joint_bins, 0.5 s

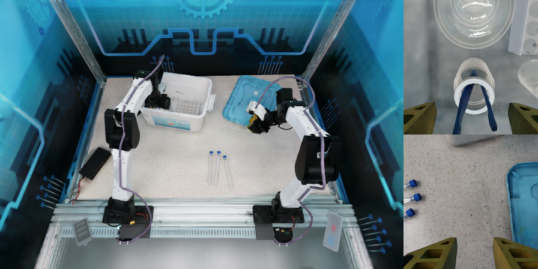R joints -2 97 70 -47 -39 -61, 358 -209 133, 23 63 -74, 92 -40 -5, 27. L joints -11 131 121 -68 -1 -5, 482 210 96, 18 -1 -98, -11 -99 -1, 58. Camera -165 2 959, 50 0 -87, 0 -100 0

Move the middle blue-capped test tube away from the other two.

155 84 86 166 163 206 72 127 90 104 154 129 132 158
